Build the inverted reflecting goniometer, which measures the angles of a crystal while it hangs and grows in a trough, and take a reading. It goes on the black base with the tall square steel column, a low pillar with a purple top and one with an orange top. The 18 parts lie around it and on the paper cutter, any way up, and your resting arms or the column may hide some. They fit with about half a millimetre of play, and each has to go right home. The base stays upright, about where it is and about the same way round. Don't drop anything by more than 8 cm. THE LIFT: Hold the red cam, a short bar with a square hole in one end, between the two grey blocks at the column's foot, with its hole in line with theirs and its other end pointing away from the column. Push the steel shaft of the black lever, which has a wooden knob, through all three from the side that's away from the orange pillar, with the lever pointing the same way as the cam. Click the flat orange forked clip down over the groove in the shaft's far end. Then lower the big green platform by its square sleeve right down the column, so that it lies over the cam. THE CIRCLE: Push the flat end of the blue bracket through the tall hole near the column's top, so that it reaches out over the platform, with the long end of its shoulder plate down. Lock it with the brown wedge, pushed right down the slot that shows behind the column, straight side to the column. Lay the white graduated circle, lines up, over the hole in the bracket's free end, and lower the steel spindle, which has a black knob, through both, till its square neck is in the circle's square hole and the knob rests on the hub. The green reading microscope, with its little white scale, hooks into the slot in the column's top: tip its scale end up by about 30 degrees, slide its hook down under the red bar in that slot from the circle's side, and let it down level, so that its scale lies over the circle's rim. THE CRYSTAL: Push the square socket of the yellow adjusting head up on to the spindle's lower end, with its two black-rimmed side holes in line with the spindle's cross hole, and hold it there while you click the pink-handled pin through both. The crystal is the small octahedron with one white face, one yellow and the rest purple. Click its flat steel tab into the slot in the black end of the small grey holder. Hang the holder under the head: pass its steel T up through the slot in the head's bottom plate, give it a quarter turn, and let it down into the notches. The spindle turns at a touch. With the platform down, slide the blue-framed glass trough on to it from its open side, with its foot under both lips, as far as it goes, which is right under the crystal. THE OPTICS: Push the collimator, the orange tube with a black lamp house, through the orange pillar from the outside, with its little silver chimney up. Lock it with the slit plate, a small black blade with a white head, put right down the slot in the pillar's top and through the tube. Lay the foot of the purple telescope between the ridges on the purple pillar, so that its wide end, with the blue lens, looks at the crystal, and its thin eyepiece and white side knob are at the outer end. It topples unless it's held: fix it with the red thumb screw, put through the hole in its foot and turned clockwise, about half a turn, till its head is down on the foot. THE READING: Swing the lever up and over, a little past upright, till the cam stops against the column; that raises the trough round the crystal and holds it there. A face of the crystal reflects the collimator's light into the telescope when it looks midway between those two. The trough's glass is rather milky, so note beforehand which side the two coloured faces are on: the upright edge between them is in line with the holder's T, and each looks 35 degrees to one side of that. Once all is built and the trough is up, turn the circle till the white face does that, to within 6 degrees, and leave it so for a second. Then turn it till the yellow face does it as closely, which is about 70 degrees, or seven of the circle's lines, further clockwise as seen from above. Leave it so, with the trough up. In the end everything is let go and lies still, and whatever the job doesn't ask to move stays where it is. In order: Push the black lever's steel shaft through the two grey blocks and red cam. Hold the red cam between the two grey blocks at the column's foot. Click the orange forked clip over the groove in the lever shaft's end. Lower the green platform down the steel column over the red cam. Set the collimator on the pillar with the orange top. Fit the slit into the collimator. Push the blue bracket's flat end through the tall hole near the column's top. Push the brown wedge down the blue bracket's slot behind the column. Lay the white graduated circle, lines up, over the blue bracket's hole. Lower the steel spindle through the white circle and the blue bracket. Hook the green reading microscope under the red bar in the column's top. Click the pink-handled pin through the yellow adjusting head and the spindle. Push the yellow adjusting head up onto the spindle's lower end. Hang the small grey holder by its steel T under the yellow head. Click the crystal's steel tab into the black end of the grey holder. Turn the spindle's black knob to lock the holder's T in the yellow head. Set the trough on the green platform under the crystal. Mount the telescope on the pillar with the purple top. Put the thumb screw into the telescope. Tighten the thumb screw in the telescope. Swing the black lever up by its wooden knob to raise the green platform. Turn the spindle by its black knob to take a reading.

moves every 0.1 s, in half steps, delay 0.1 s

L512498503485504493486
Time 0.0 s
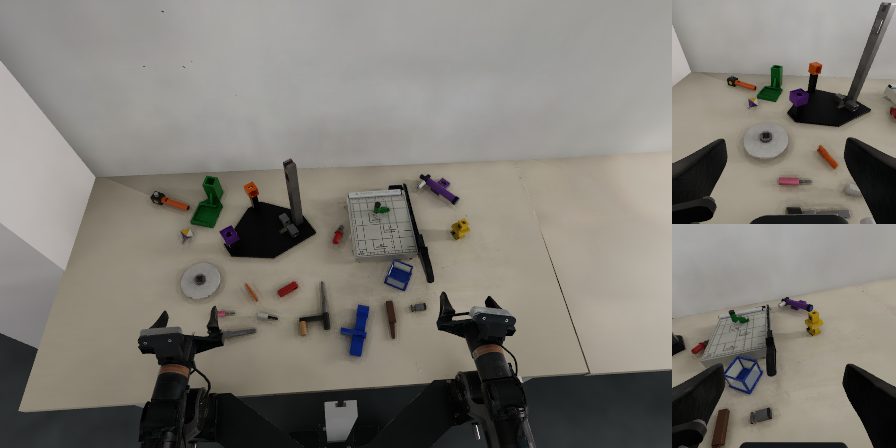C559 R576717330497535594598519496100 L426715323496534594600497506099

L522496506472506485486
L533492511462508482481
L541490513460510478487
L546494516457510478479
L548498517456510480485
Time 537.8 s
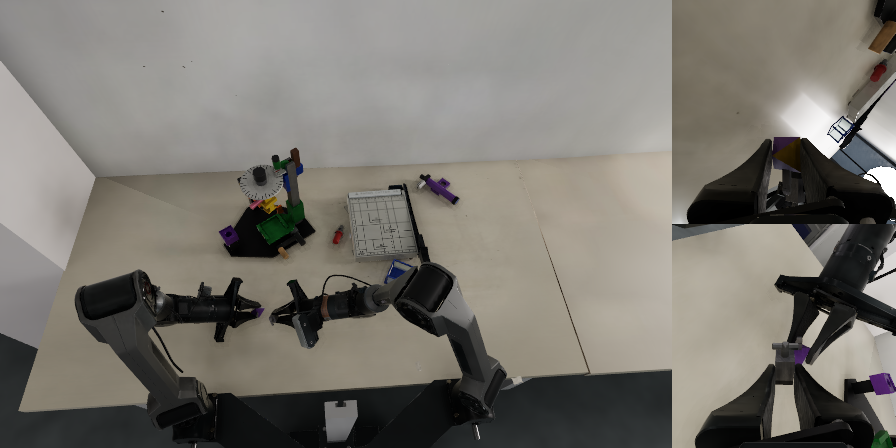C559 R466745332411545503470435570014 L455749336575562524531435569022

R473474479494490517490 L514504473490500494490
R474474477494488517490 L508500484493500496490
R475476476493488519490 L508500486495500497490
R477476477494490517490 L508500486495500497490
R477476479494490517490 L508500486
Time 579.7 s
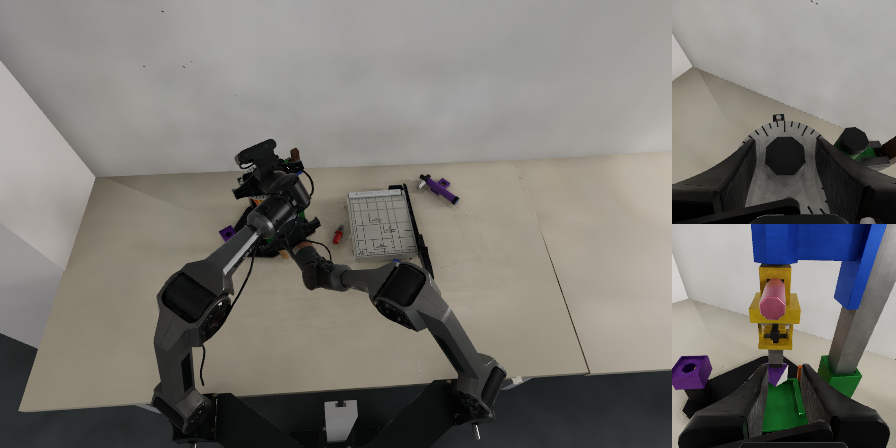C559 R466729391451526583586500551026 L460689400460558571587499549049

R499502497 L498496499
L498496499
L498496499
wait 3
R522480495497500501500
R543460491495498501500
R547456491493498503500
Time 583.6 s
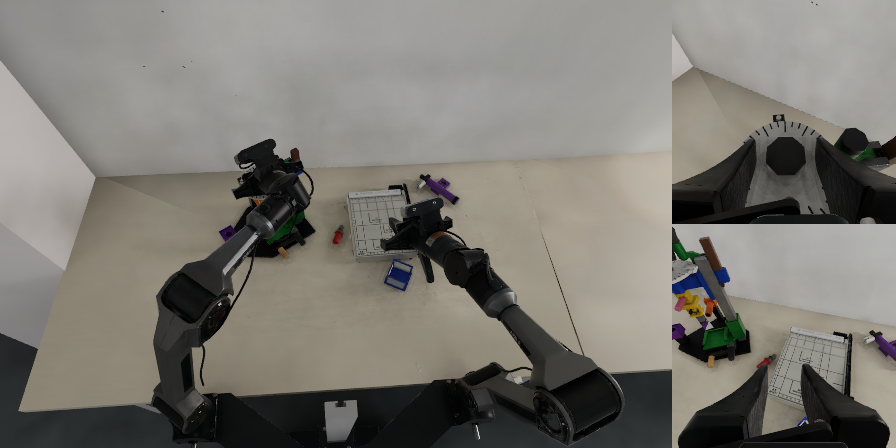C559 R540695366462554575592511538026 L459689400460558571587499550049

R570522447484512492500
R550520460487508494500
R547522458488510493500
R552526452488512493500
R565530443486516492500
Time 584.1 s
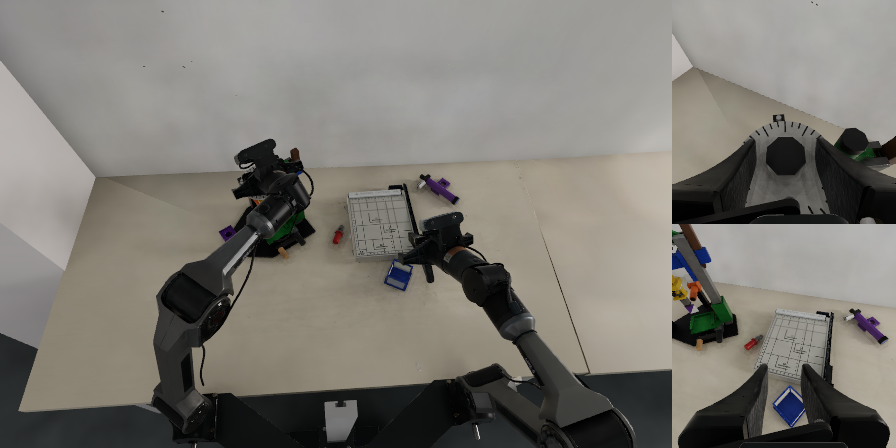C559 R552697357470560575595509530026 L459689400460558571587499550049

R548526459487510494500
R545528457485512493500
R549530450486514492500
R556534438484516492500
R544528454487514494500
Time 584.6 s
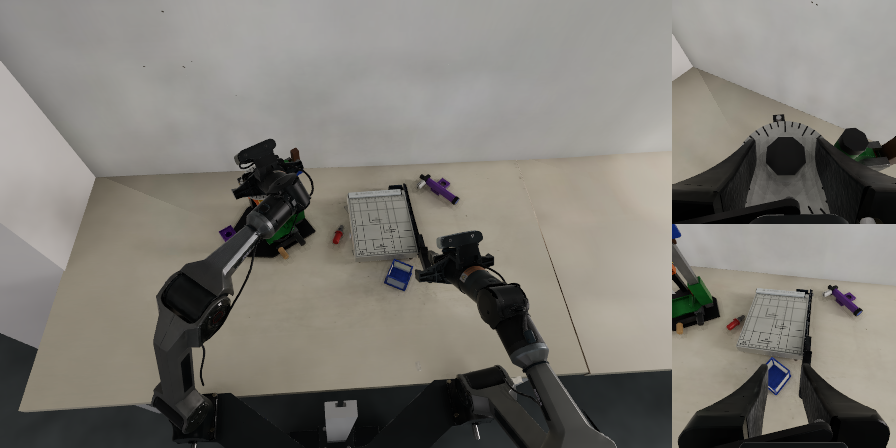C559 R561700348479565573597507522026 L459689400460558571587499550049

R542532453487514494500
R546536448485516493500
R554542439484520492500
R541534452485514493500
R521522473490508497500 L514486485499502502500
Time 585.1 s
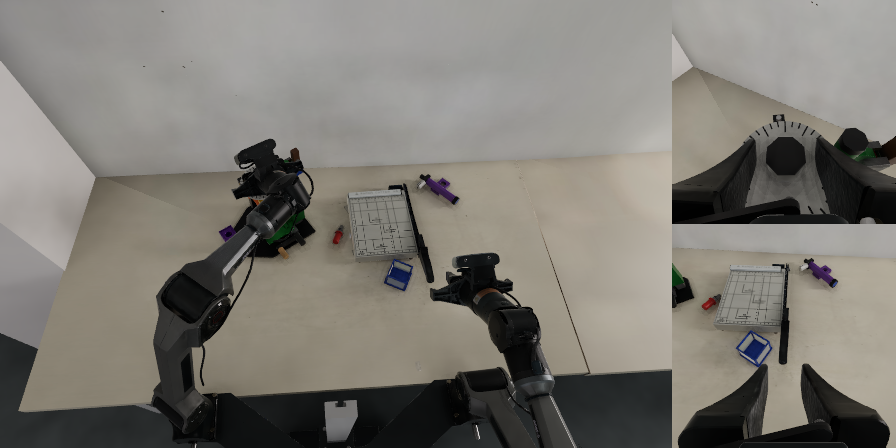C559 R571706336491570571600503509026 L459689400460558571587499550049

R507510488494502499500 L526474469498504503500
R501506494 L533474476496516514500
R500506496 L537478490494526522500
R499506497 L534486502491532530507
R499506497 L535490507492534533507
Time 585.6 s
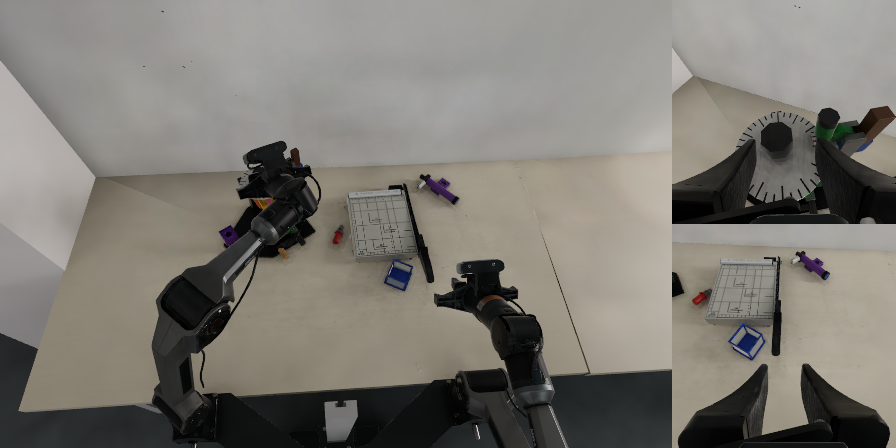C559 R572707335493571570600502508026 L465686395462557572591511540052

R499506497 L537490508494536534507
R499506497 L542492512494536534500
R499506497 L543494510494536534500
R499506497 L543496510494536534500
R499506497 L546498509494536534505
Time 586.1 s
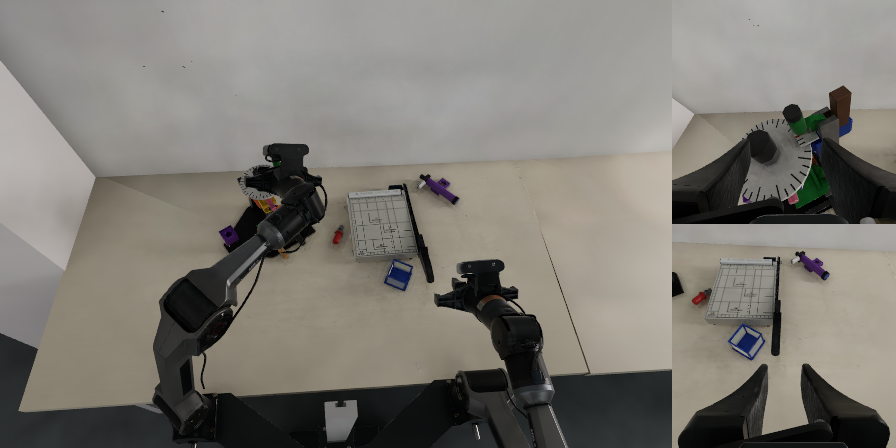C559 R572707335493571570600502508026 L472683396467553578593534517059

R499506497 L546500509493536535505
R499506497 L544502508494534534506
R499504497 L540504508496530530500
L535508507496526526500
L531510507496522521500
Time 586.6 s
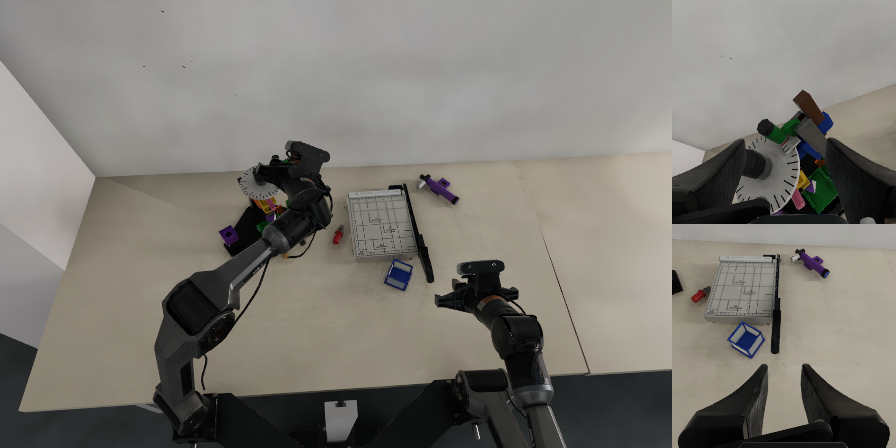C559 R573707335493572569600502508026 L478682396473550582585553496066

L529512506497518520500
L529514506496518518500
L529514506496518518500
L525514506496516514500
L518512504498510508500
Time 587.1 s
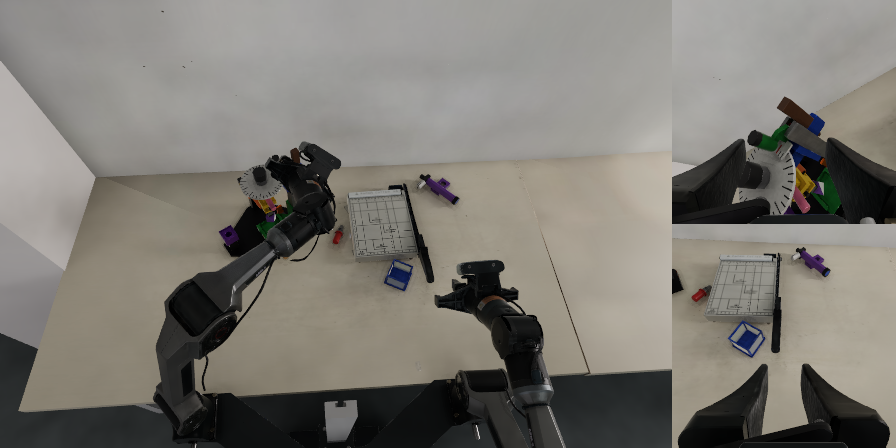C559 R573707335493572569600502508026 L482682396476549584577563486066

L513512506500506504500
L511512505
L510512506
L510512506
L511510505
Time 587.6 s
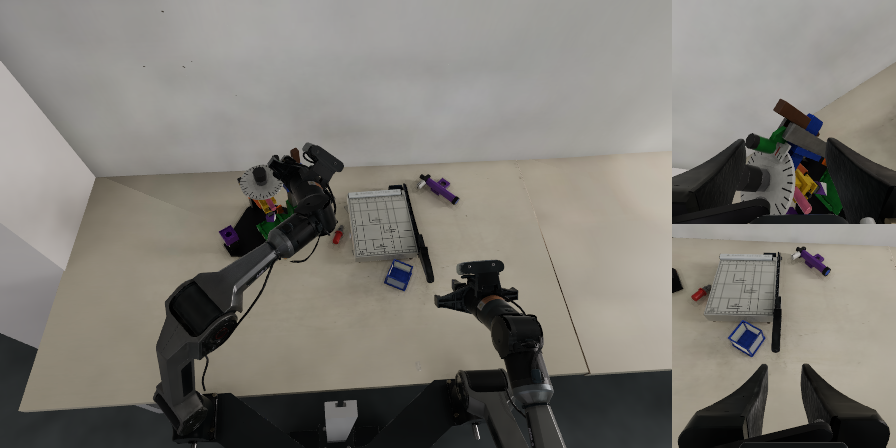C559 R573707335493572569600502508026 L483682396476548584575564485066

L511510505
L510510506
L510512506
L509510505
L510510506
L510510506
L509510505
L525516506495512511505
L539522505495522523505
L552530503492530533505
L558534500493534535500
L557540499492534537500
L555544498492534537500
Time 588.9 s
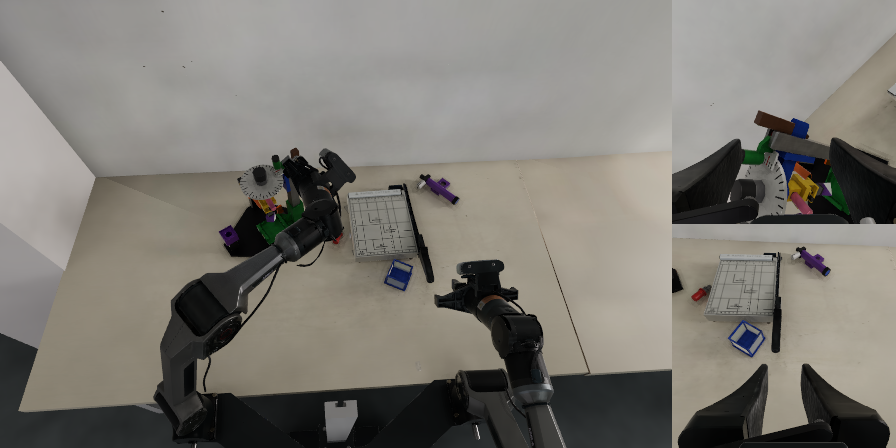C559 R573707335493572569600502508026 L490686395481548586557576470073

L556546497491532539500
L556546497492532537500
L555546494493534538500
L555546494493534538500
L555546491493534538500
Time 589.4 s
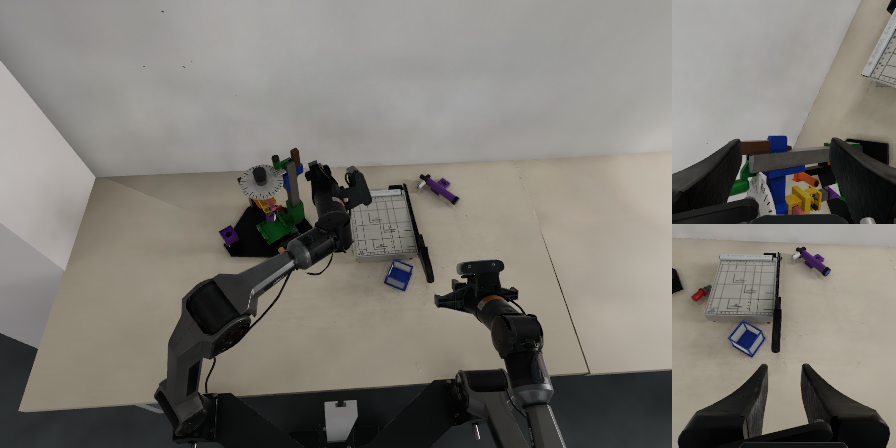C559 R573707335493572569600502508026 L499693394488548587527586456073

L554548488493532538500
L552548487494532536500
L552548487494534536500
L552550487494534536500
L552550485496534537500
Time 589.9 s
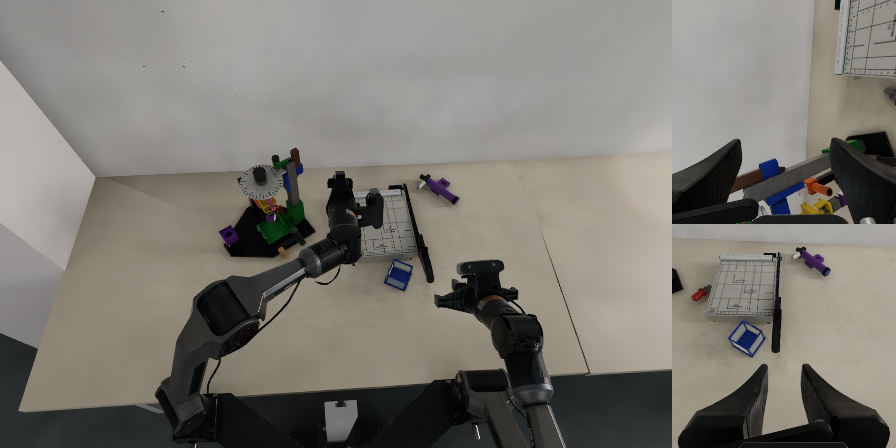C559 R573707335493572569600502508026 L507700391494549587498587451073

L551550482496534537500
L551550482496534537500
L550552479496534537500
L548552478496534537500
L547554477496534537500
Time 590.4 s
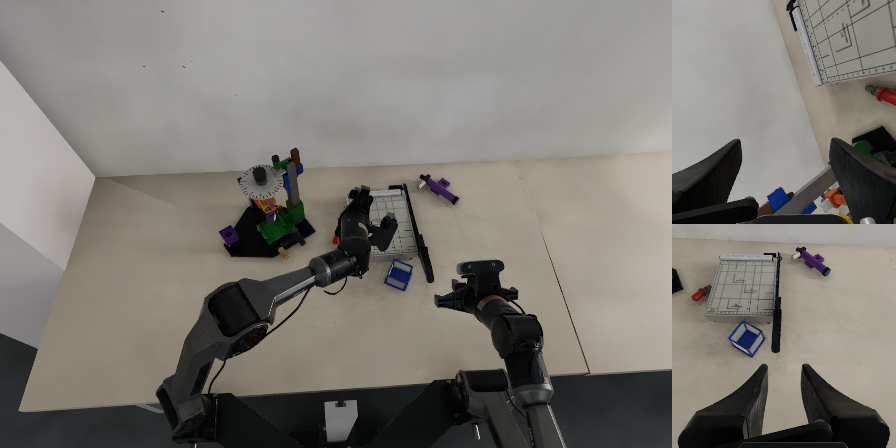C559 R573707335493572569600502508026 L516708387501551586461580454073

L547554477497534536500
L545554476497534536500
L546554474499536537500
L545554471499536537500
L544554470499536537500
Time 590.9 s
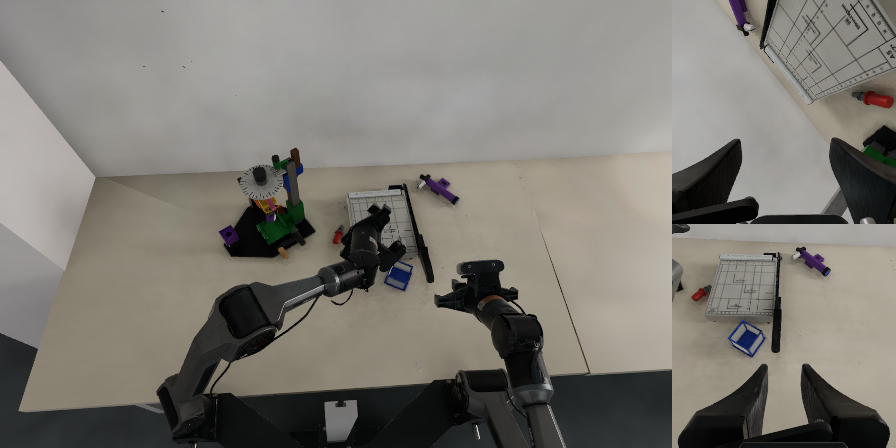C559 R573707335493572569600502508026 L524716382508553585433566466073

L542554469499536537500
L540554468499534537500
L540556468500534535500
L540556466500536535500
L538558465500536535500
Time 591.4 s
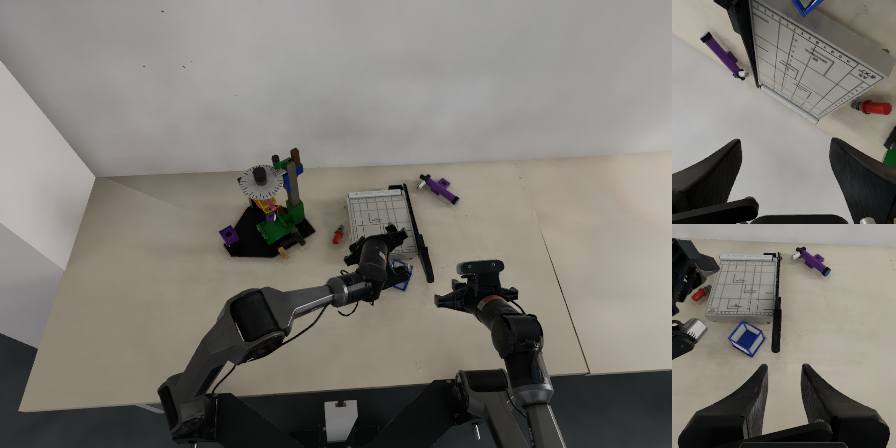C559 R573707335493572569600502508026 L532725376515555582413547484073

L536558464502538536500
L535558462502538536500
L533558461503536534500
L534556460503536534500
L532558459503536534500
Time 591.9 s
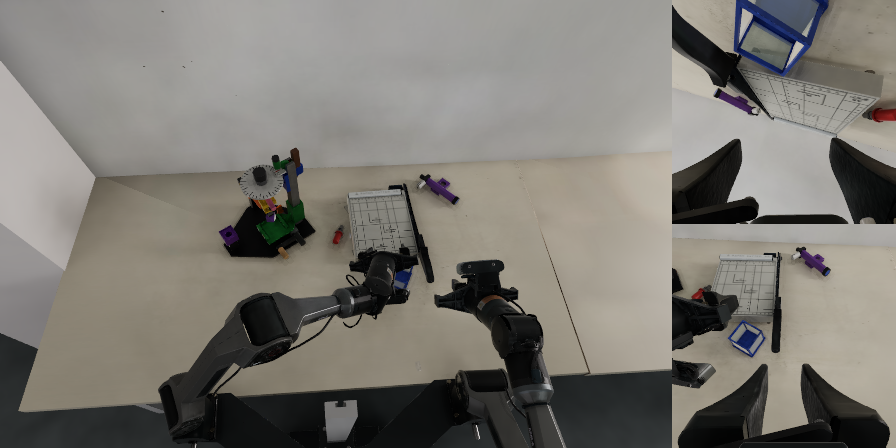C559 R573707335493572569600502508026 L538733368522558579404526508073

L528554461502536532500
L524550465501532529500
L518544471502526524500
L511534481500518516500
L510532483499514513500
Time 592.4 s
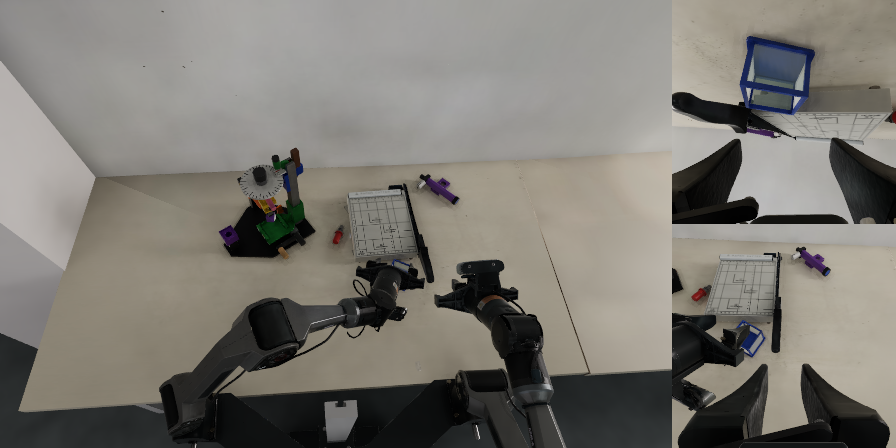C559 R573707335493572569600502508026 L542739363527560575404509526073

L509530485500514512500
L508530484500514512500
L509530482500514512500
L508530484500512512500
L508530484500512512500
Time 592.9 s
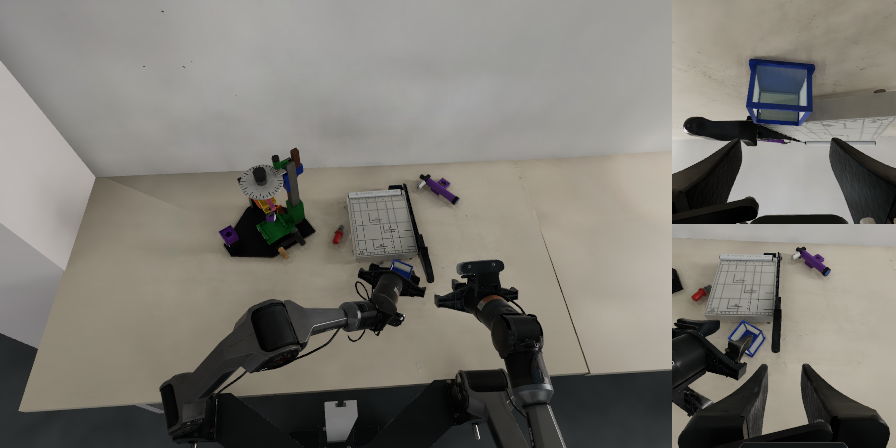C559 R573707335493572569600502508026 L544742360529561574406503534073

L507528485498510511500
L505524489498508508500
L502520492497504505500
L501518494
L500518496
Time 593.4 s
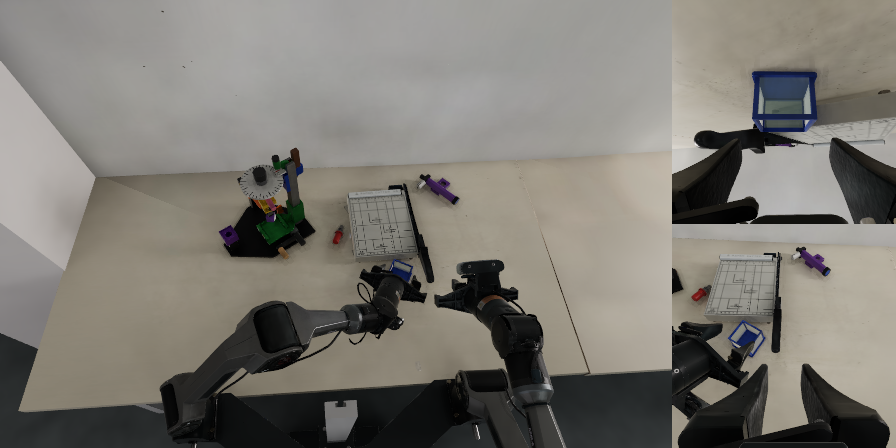C559 R573707335493572569600502508026 L544743359530562573408498539073

L500518496
L500518496
L500518496
L500518496
L502514497
L502510497
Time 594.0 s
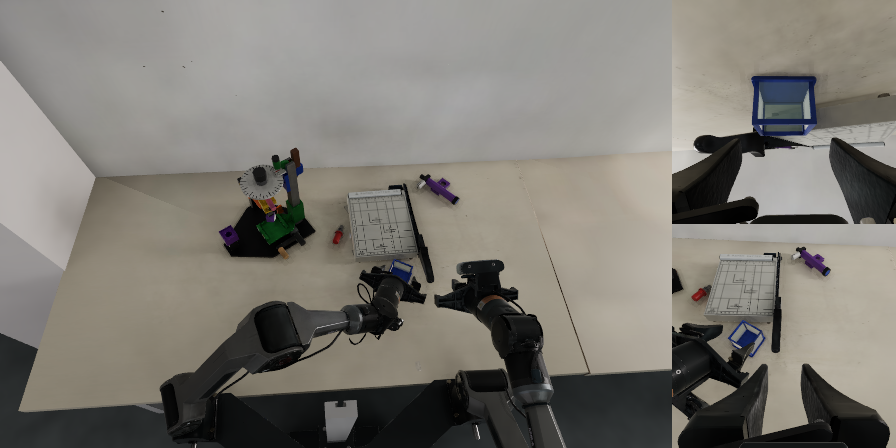C559 R573707335493572569600502508026 L544744359529562573408498539073

L502510497
L502508497
L502508497
L504508498
L504508498
L501508498
L503508499
L504508498
L503506499
L503508499
L508518510
L511526516
L513530522
L507522519
L505516522
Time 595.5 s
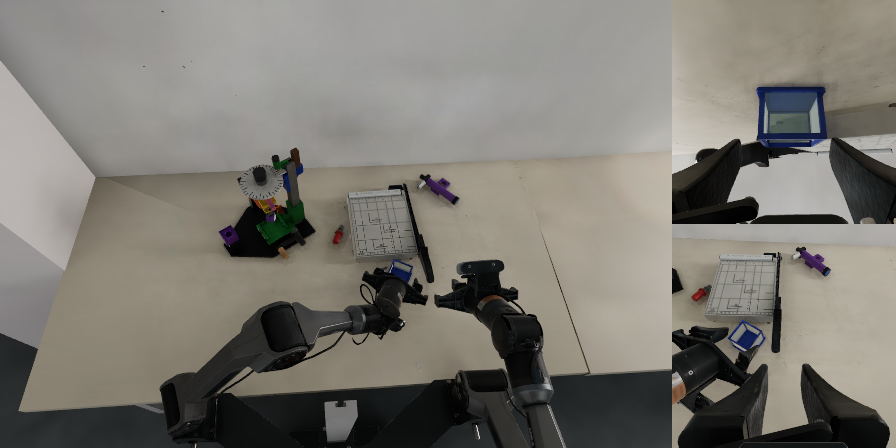C559 R573707335493572569600502508026 L546748359530563572408498540073

L505514522
L506514520
L505516519
L505516519
L505516519
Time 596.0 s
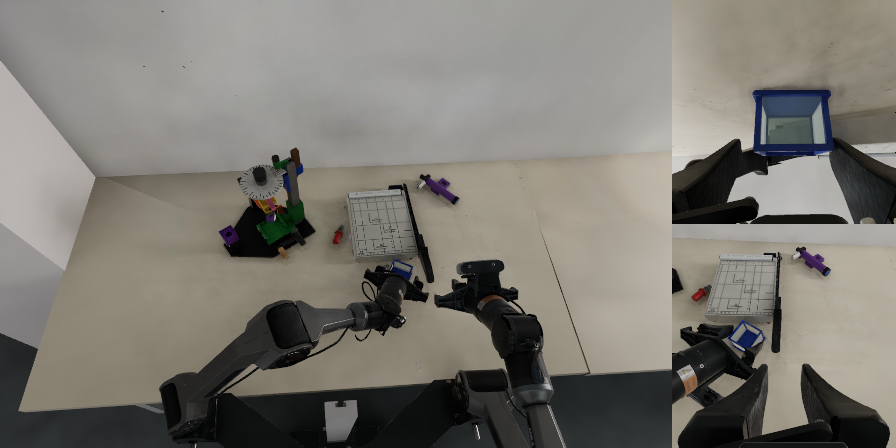C559 R573707335493572569600502508026 L548750362530563572408497540073

L504512516
L500510512
L499506509
L499506506
L499506506
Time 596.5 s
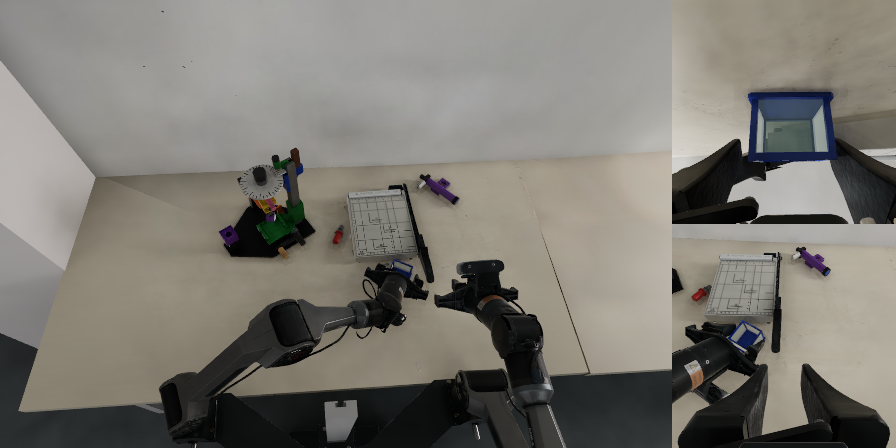C559 R573707335493572569600502508026 L548751364529563572408497540073

L498506508
L499506506
L499506506
L499506506
L499506506
L498506508
L499504506
L500502504
hold
L501500503498500499460
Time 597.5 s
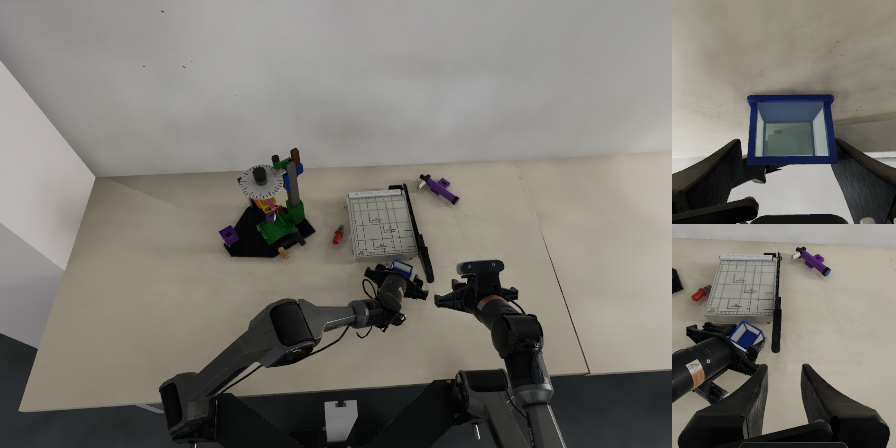C559 R573707335493572569600502508026 L548752364530563572408497540073

L501500503498500499460
L501500503498500499460
L499500502498500499460
L499500502500500500460
L499500502500500500460
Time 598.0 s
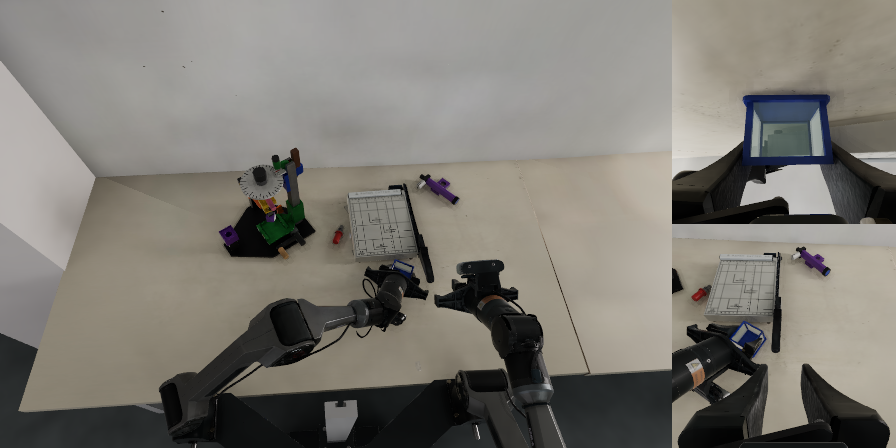C559 R573707335493572569600502508026 L548752364530563572408497540055

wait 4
L499480502
L500460500
L486438496
L473420491
L453416504503492495490
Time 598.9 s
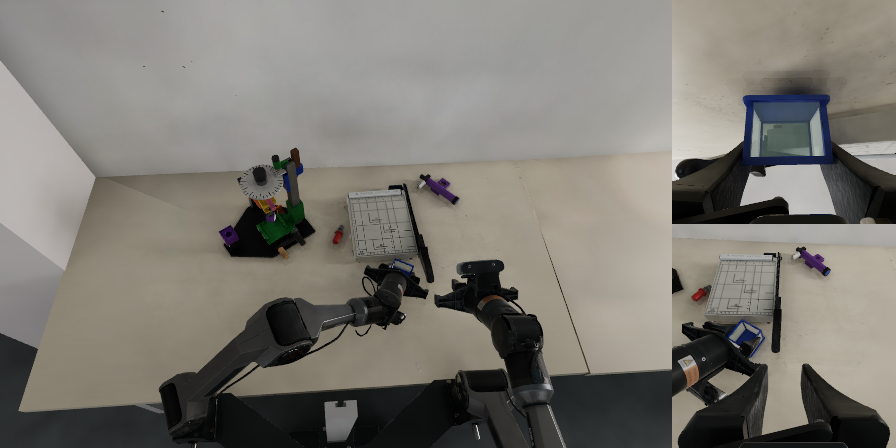C559 R573707335493572569600502508026 L547746363530564571409498541055

L437422518504484493490
L421426538503472490490
L412424552506466487490
L415430556506464487490
L420438554506464487490
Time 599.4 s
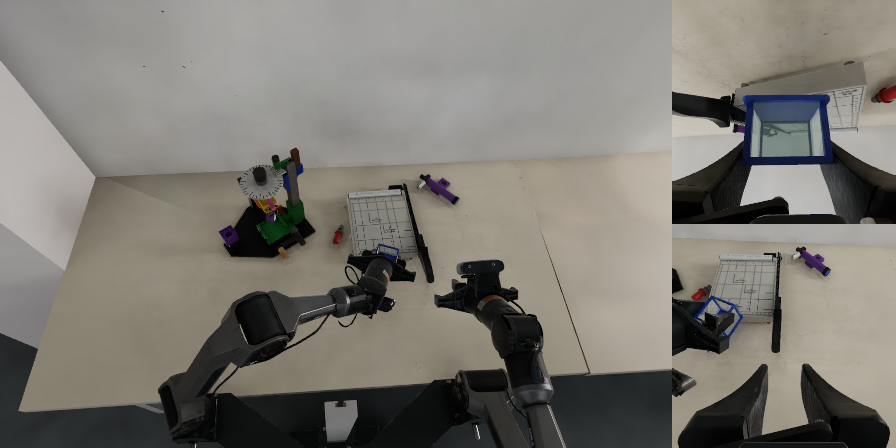C559 R573707335493572569600502508026 L533732370523561576404503526055

L433448548506468490490
L429462543505468491490
L423470542502466492490
L427476535501468494490
L422486532500466496490
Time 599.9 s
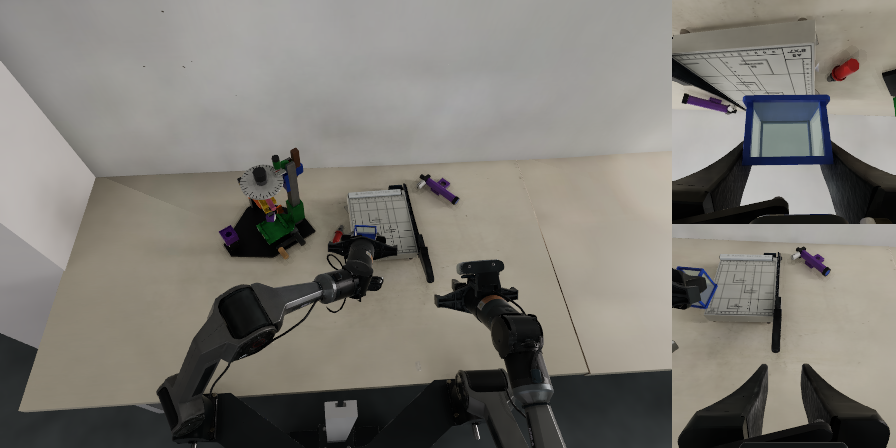C559 R573707335493572569600502508026 L519726379509558581400507506055

L415496528498464496490
L421502522497466498490
L420510517496468500490
L416516515495466501490
L421518511496468502490
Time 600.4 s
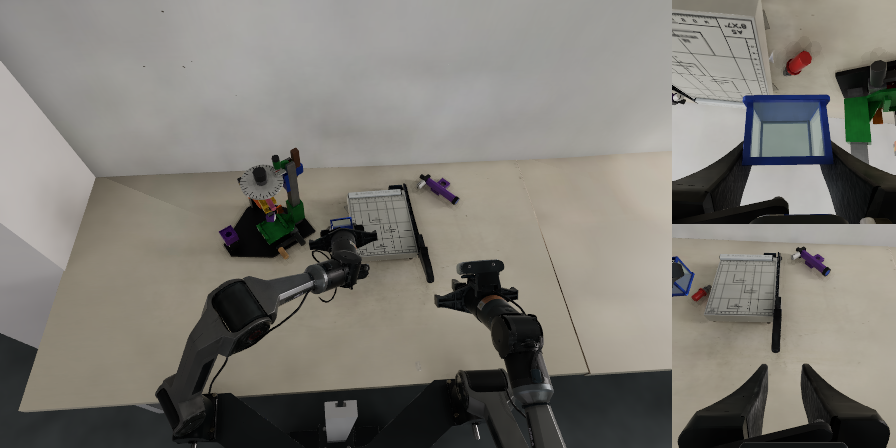C559 R573707335493572569600502508026 L504728384492560579401507484055

L416518507496466502490
L411524504495466504490
L417526501493468503490
L414528499495466504490
L412530495494464506490
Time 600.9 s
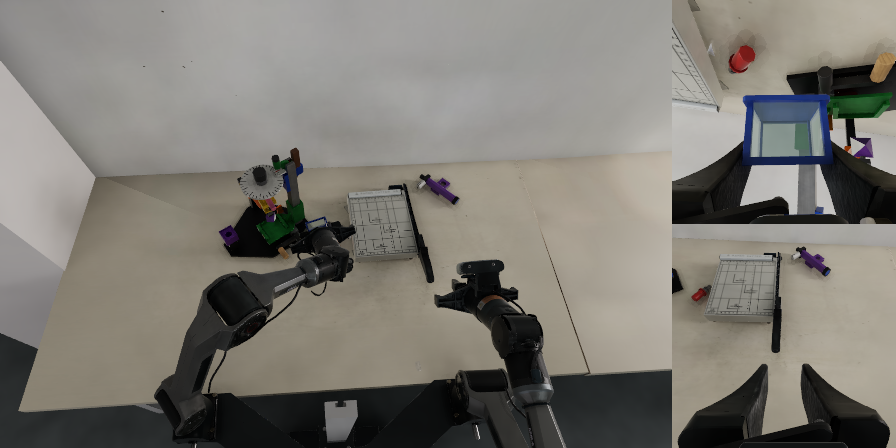C559 R573707335493572569600502508026 L489732385475563574407505464055

L421528494494468506490
L428526491494472506490
L436524489496474507490
L441522490497476505490
L450520490497480505490
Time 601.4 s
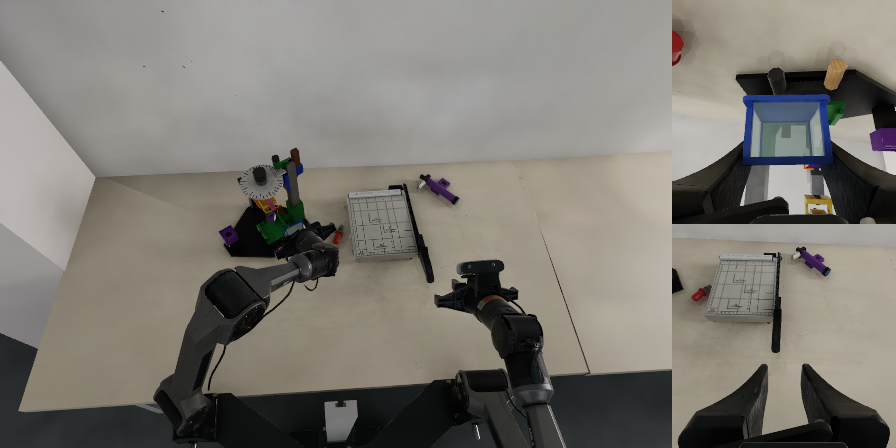C559 R573707335493572569600502508026 L476737385462564567414502449055

L463520492497486505490
L472522492498488503490
L477522491498490503490
L479520492500492504490
L481518493500494504490
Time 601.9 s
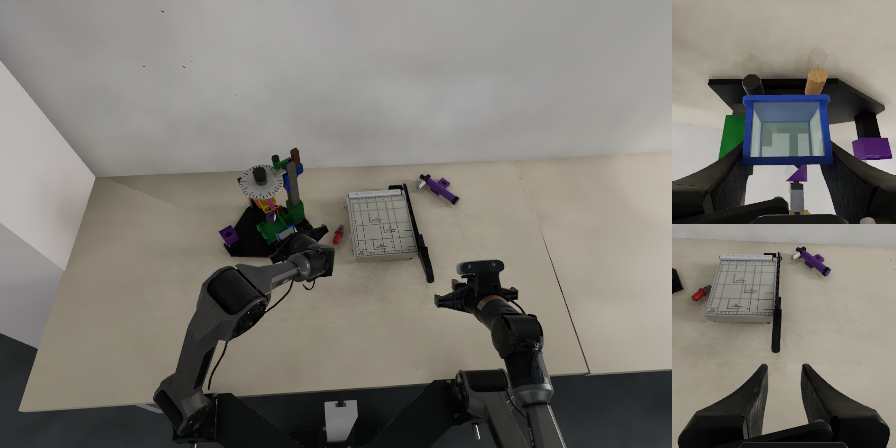C559 R573707335493572569600502508026 L472740384456565563418500443055

L480518495500494504490
L483516497500494504490
L487510499
L489504498
L491500499
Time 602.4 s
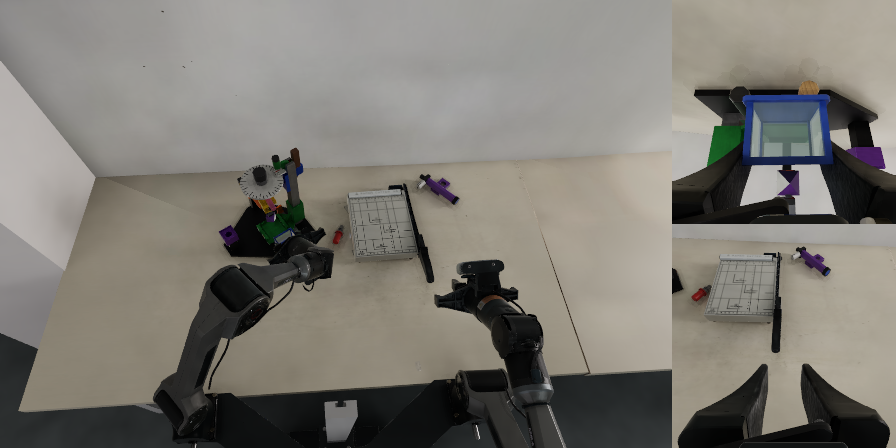C559 R573707335493572569600502508026 L470744383454565561419499441055

L491498499
L491498499
L492498498
L492498498
L492498498
L491498499
L491498499
L494498499
L494498499
L494498499
L492494502
L489488503
L490490505
L491490506
L494490506
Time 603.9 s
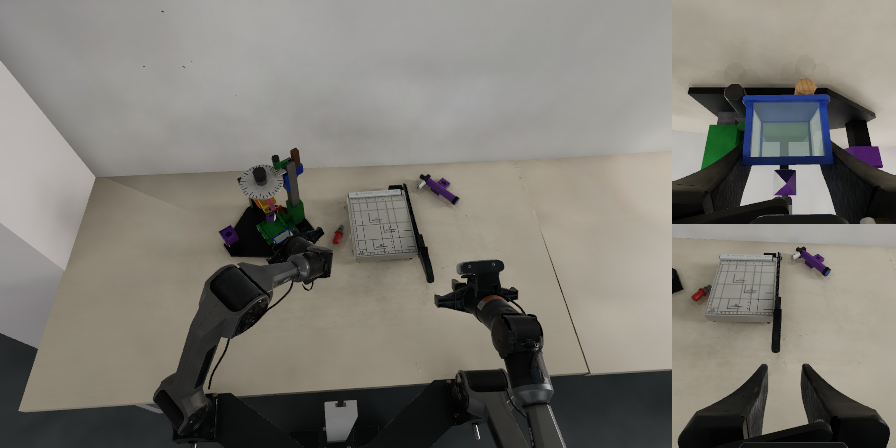C559 R573707335493572569600502508026 L468744383453565560420499440055

L497492505
L500490504
L501490503
L501490503
L500492504
L500490504
L501490503
L501492503
L501492503
L500490504
L500490504
L501492503
L501488503
L501484503
L500482504
L500482504
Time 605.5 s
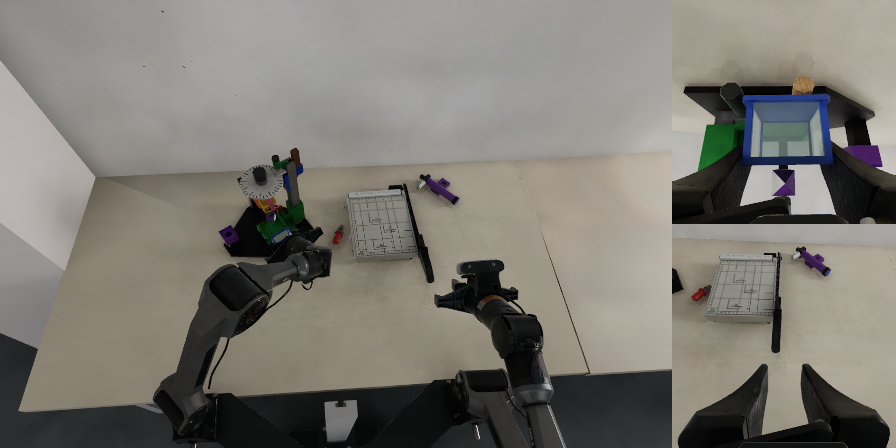C559 R573707335493572569600502508026 L468744383453565560420498440055

L499482506
L498484508
L497488510
L497490510
L498492511
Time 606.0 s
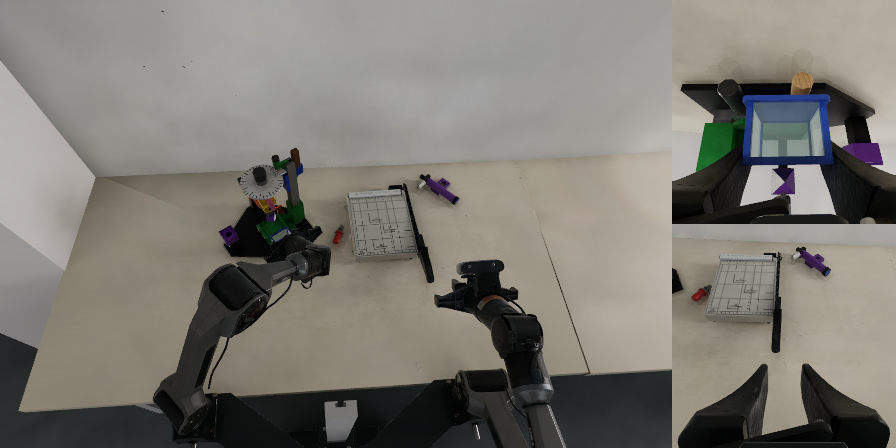C559 R573707335493572569600502508026 L467743384452564560420497440055

L497494512
L499496513
L499500513
L502502513
L503502511
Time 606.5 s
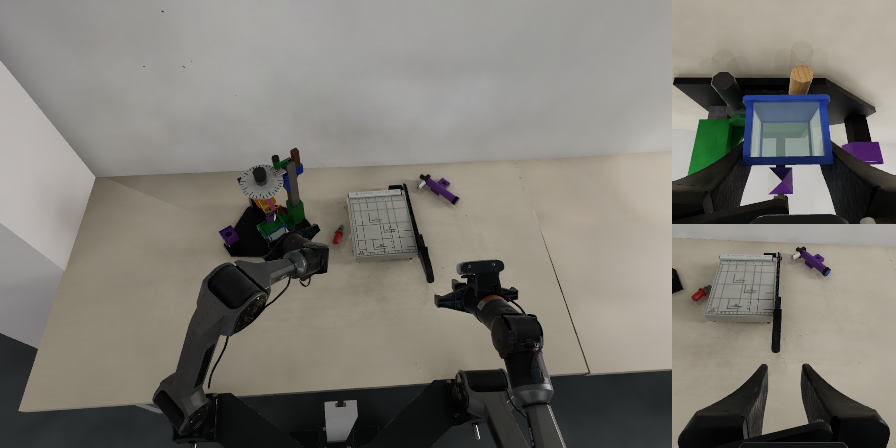C559 R573707335493572569600502508026 L466743385452564560421498439055

L504502509
L505502508
L506500506
L507500504
L505502503
L505502503
L507500504
L505502503
L505500503
L505500503
L505502503
L505502503
L505500503
L506500506501504498490
L508502507
L508502507
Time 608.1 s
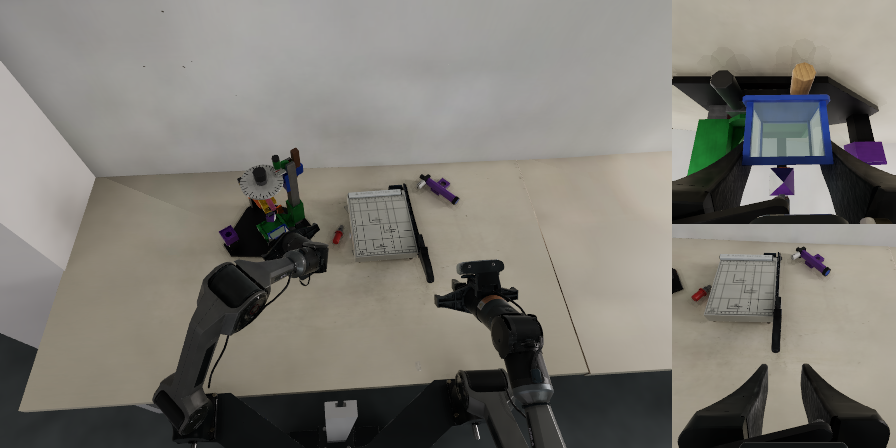C559 R573707335493572569600502508026 L466743386452564560420498439055

L508502507
L506500506
L504500505
L502502504
L501502503
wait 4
L500502504
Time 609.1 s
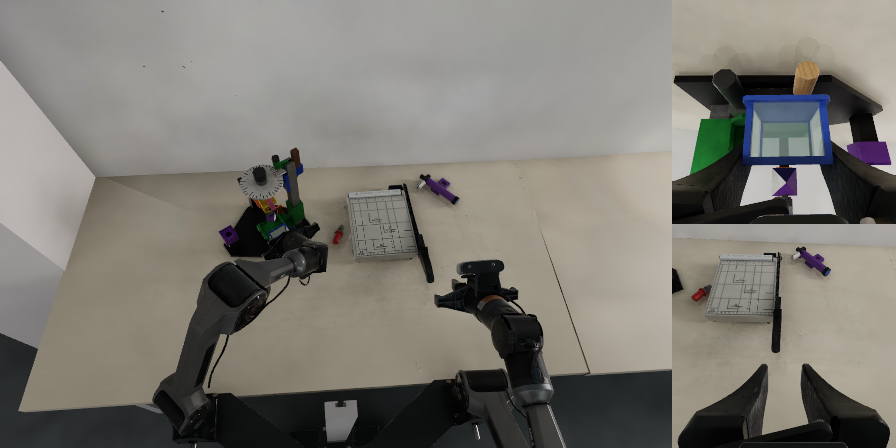C559 R573707335493572569600502508026 L466743387453564561420498440055

L495502509
L491502511
L490502513
L492500514
L491500515
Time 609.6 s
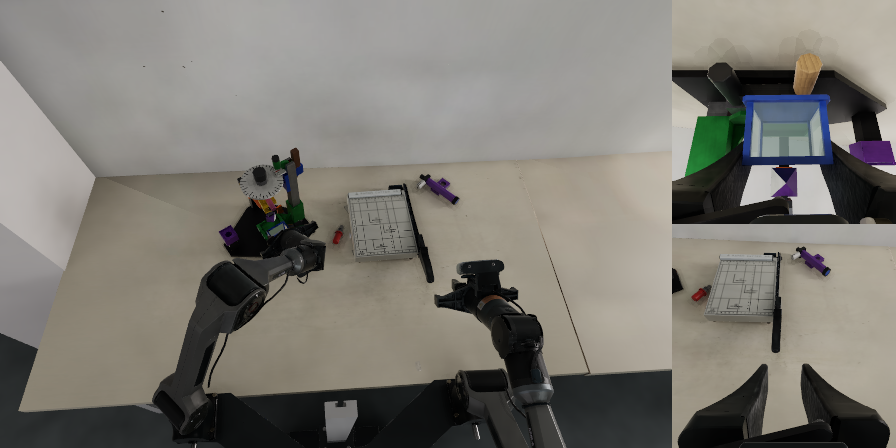C559 R573707335493572569600502508026 L464743389453563562420499440055

L493500512
L495500509
L496500507
L497500505
L497500505
L497500505
L497500505
L497500505
L498500503
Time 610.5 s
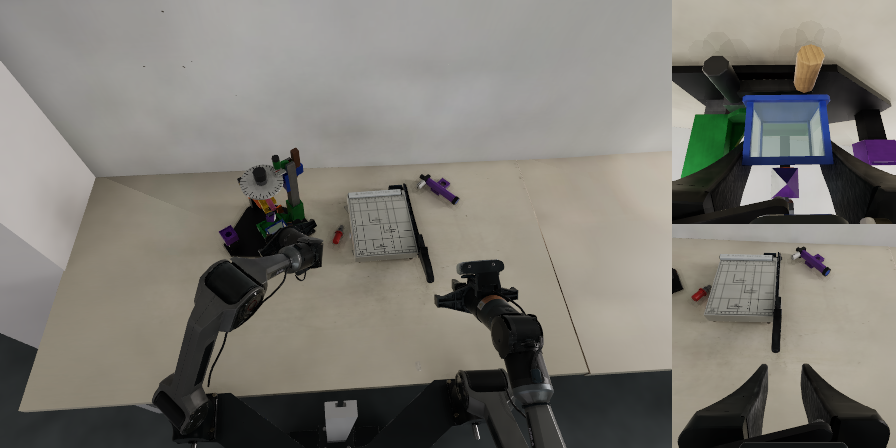C559 R573707335493572569600502508026 L464743390454564562419498441055

hold
hold
L489500514
L483500525
L483500525
